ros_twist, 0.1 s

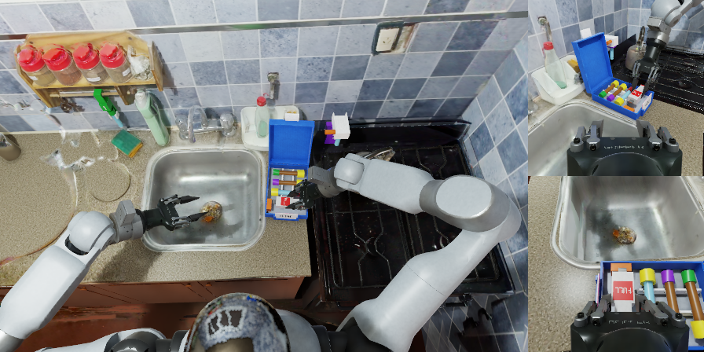R 445 -111 50, 6 56 -82, 99 -11 0, 34. L 388 152 196, 41 -77 -50, -88 -47 0, 52. Camera 21 -42 1143, 43 1 -90, -3 -100 -2

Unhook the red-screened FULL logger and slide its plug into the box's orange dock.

right_twist: {linear: {x: 0.001, y: -0.001, z: -0.028}, angular: {x: 0.00, y: 0.00, z: 0.00}}
right_gripper: {position: 0.000}
left_twist: {linear: {x: 0.000, y: 0.000, z: 0.000}, angular: {x: 0.00, y: 0.00, z: 0.00}}
left_gripper: {position: 0.052}
